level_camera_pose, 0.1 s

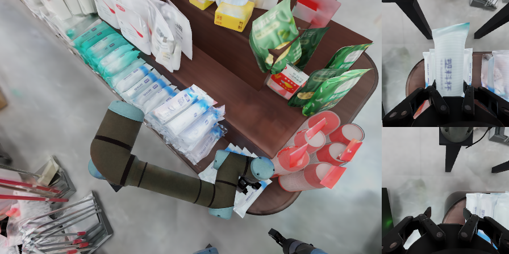R 346 947 -183, 0 100 0, -71 0 70, 88. L 206 927 90, 0 100 0, -71 0 71, 66. Camera 1188, -4 93 36, 100 5 0
R587737204500600500429500570088 L552732273500600500429500571066

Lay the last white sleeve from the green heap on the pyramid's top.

L553735275500600500429500571027
